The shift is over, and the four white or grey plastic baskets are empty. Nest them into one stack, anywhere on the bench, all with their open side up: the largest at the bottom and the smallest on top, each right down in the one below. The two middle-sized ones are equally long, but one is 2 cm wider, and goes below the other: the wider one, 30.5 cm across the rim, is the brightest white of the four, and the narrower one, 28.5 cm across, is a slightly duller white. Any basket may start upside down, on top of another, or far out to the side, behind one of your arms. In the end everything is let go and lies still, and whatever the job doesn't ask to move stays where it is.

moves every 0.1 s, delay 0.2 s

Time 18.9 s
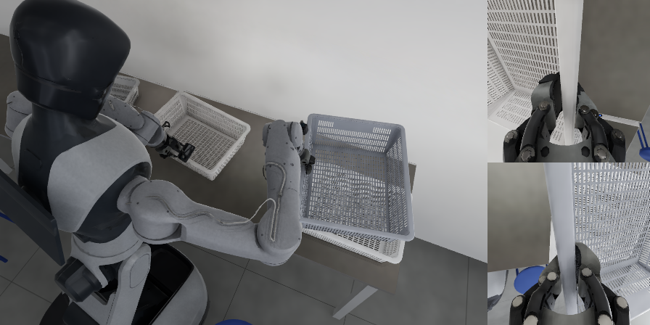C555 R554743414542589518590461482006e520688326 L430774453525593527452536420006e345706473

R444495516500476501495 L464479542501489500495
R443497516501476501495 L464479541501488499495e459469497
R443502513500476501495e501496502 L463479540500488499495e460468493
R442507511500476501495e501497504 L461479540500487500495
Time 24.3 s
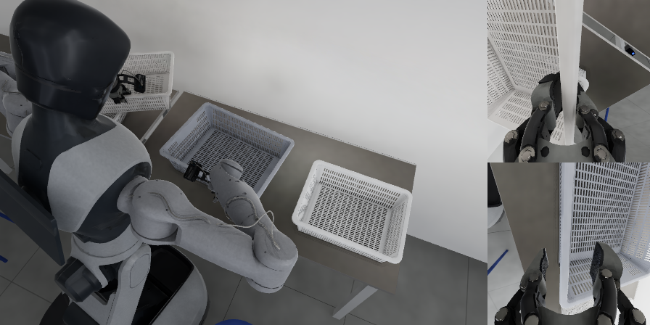C555 R483765412479583551537459583063e515687309 L378747499505593535509535407006e299675458

R569492471505493503507
R567491472504495502510
R565492471503495502507
R563491471501497501509
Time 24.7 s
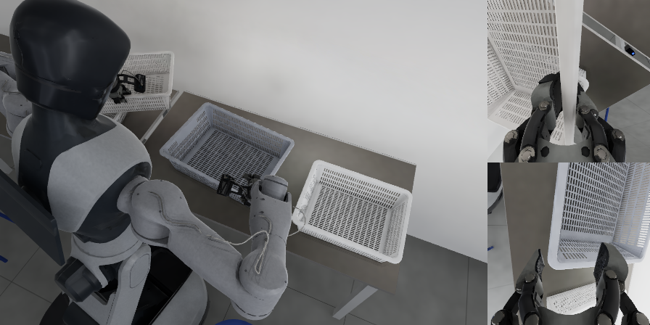C555 R508761401467577554528453584075e509681298 L378747499505593535509535407006e299675458

R564492471500499499505
R562492471498500498500
R561493470497502497500
R559494470495504496500
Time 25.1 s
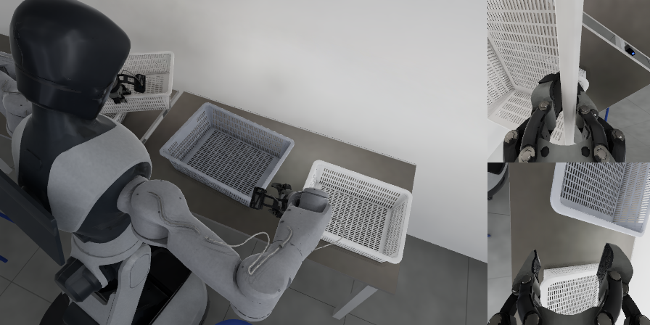C555 R532758389464577552524454585083e509681297 L378747499505593535509535407006e299675458

R559496469494505495500
R558497469493507494500
R557498468492508493500
R556499467490510492500
